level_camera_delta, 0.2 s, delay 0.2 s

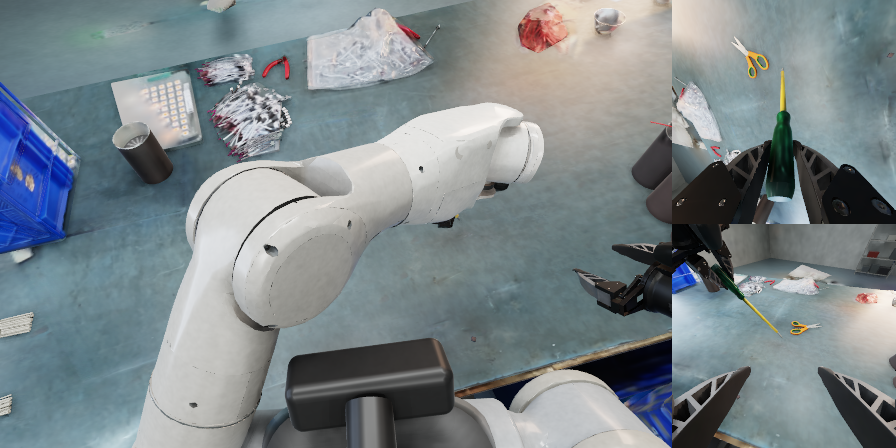R 378 632 293, -39 59 71, 88 0 48, 82. L 122 619 441, -12 91 39, -12 37 -92, 24. Camera 914, -7 85 52, 100 8 0

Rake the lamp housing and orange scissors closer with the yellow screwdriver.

L504500512503499499476
